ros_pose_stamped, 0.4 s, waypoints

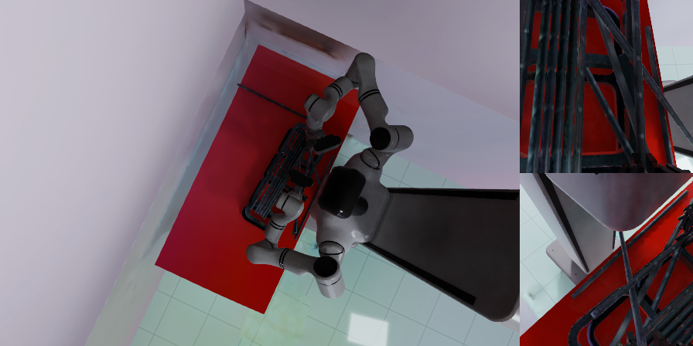R 174 -164 155, -21 21 -96, 69 73 0, 27. L 129 28 92, -20 -18 -96, -98 9 19, 11. Camera 302 68 1326, 2 -4 -100, -91 -42 0
right_pose: {position: {x: 0.1735, y: -0.1644, z: 0.1549}, orientation: {x: -0.366, y: -0.919, z: -0.057, w: 0.138}}
right_gripper: {position: 0.0273}
left_pose: {position: {x: 0.1288, y: 0.0283, z: 0.0917}, orientation: {x: 0.673, y: -0.727, z: -0.002, w: 0.136}}
left_gripper: {position: 0.0108}

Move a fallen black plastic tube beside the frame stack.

right_pose: {position: {x: 0.1655, y: -0.1530, z: 0.1133}, orientation: {x: -0.366, y: -0.918, z: -0.057, w: 0.139}}
right_gripper: {position: 0.0286}
left_pose: {position: {x: 0.1286, y: 0.0284, z: 0.0916}, orientation: {x: 0.673, y: -0.726, z: -0.003, w: 0.136}}
left_gripper: {position: 0.0000}
